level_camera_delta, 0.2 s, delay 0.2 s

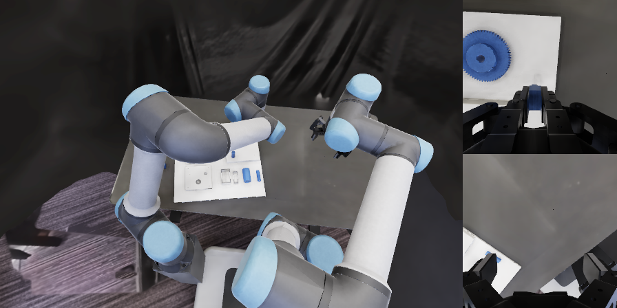R 326 774 459, -2 100 0, 67 1 -74, 85. L 110 1014 692, -1 100 -1, 99 1 12, 11. Camera 1080, 1 87 48, 100 -1 0

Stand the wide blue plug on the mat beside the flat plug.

L501495501501500499489
